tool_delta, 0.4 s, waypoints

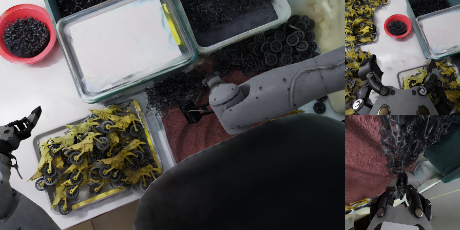R 123 898 242, -6 87 49, -54 -45 72, 6. L -394 732 124, -10 56 82, 99 1 11, 121. Camera 944, 0 99 15, 100 0 0

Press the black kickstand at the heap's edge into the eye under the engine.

R503495500495498501494
